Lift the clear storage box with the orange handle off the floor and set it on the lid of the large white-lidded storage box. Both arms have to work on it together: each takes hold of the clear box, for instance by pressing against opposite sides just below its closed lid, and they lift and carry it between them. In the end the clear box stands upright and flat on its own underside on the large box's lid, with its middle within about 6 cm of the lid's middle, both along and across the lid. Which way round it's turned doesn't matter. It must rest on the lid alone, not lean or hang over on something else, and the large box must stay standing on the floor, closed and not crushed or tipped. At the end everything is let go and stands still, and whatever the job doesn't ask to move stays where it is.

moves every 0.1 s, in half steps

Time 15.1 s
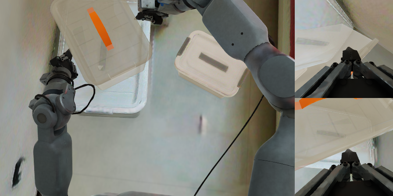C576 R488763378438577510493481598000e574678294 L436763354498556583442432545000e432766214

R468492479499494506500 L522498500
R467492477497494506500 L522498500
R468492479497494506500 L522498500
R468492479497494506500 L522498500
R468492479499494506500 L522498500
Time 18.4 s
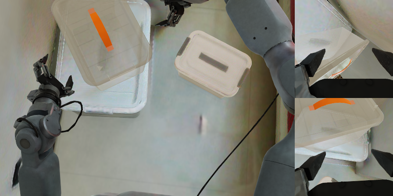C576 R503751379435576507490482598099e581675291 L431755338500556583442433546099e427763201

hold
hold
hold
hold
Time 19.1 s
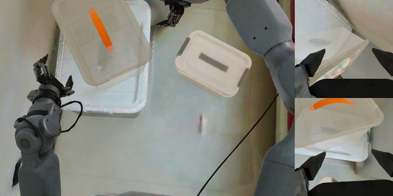C576 R503751379435576507490482598099e581675291 L431755338500556583442433546099e427763201

done
